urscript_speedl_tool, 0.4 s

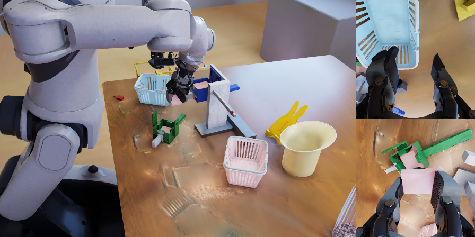R -11 681 1058, -31 95 6, 80 22 56, 41. L -76 680 1335, 1 100 0, 23 0 97, 43. Camera 822, 0 59 81, 100 0 0

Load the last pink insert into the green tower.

speedl(in_tool([-0.046, -0.048, 0.112, -0.31, -0.54, -0.85]), a=5) # right
rq_move(201) # right
speedl(in_tool([-0.001, 0.000, -0.001, 0.00, 0.00, 0.00]), a=5) # left
rq_move(166) # left
